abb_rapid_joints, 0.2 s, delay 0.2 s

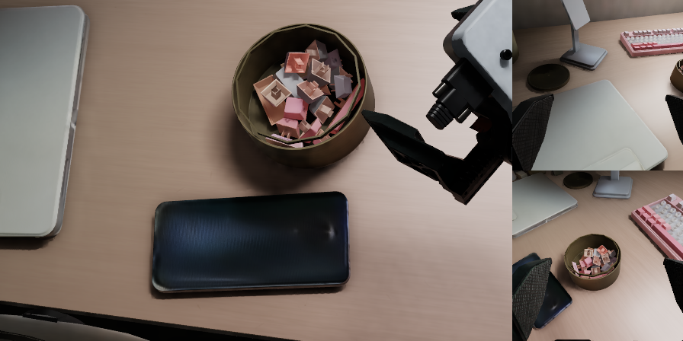R joints -9 -39 -27 -29 21 51 73, 254 -151 180, 48 79 -38, 84 -54 -7, 82. L joints 15 18 73 -38 -20 46 -82, 169 279 190, 90 -36 -26, -36 -93 3, 82. Camera 20 -212 708, 28 27 -92, 17 -96 -23
T_ROB_R: MoveAbsJ [-8.9,-38.8,-27.2,-28.5,21.5,50.8,72.9], vmax, fine, tool0;
T_ROB_R: g_MoveTo 82.2;
T_ROB_L: MoveAbsJ [14.8,18.3,73.0,-38.4,-20.3,45.9,-82.3], vmax, fine, tool0;
T_ROB_L: g_MoveTo 82.2;

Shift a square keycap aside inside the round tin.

T_ROB_R: MoveAbsJ [-29.4,-37.6,-0.7,-18.3,14.4,38.7,76.1], vmax, fine, tool0;
